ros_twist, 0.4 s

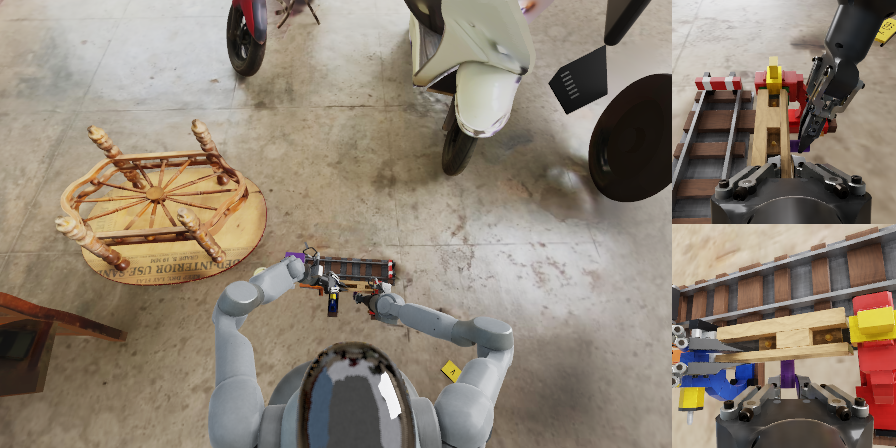R 464 -53 80, 37 38 -85, -6 -90 -43, 15. L 490 -13 112, -4 -71 -70, -100 5 0, 11. Camera 46 17 1541, 47 1 -88, 0 -100 -1

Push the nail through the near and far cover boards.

right_twist: {linear: {x: -0.014, y: 0.006, z: -0.006}, angular: {x: 0.00, y: 0.01, z: 0.01}}
right_gripper: {position: 0.028}
left_twist: {linear: {x: 0.000, y: 0.000, z: 0.000}, angular: {x: 0.00, y: 0.00, z: 0.00}}
left_gripper: {position: 0.023}
